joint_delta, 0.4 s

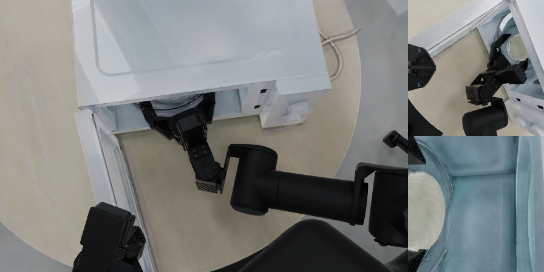R joints -5 -16 47 -85 -20 -10 -54, 507 -113 88, 97 -18 -15, -19 -98 0, 108. L joints 66 108 79 -155 140 51 48, 236 103 293, 28 -37 -88, -80 -60 0, 0. Camera 176 13 979, 19 -12 -97, -55 -84 0

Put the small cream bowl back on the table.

R466492522523472490491500 L499500500500500500499500
